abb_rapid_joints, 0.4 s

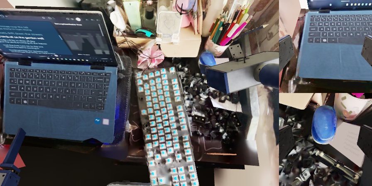R joints -62 96 80 -85 3 82 -6, 596 -151 80, 51 17 -84, 31 -95 0, 80. L joints -43 -89 109 -144 33 34 -20, 386 391 121, 92 -1 -39, -2 -100 -2, 86. Camera 347 45 592, 30 4 -95, 3 -100 -3
T_ROB_R: MoveAbsJ [-61.7,96.5,80.0,-85.1,2.7,82.1,-6.1], vmax, fine, tool0;
T_ROB_R: g_MoveTo 79.8;
T_ROB_L: MoveAbsJ [-43.3,-88.7,109.2,-144.2,32.9,33.7,-19.9], vmax, fine, tool0;
T_ROB_L: g_MoveTo 86.0;

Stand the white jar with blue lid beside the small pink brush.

T_ROB_R: MoveAbsJ [-61.4,97.4,80.1,-80.5,1.7,78.1,-5.7], vmax, fine, tool0;
T_ROB_R: g_MoveTo 62.8;
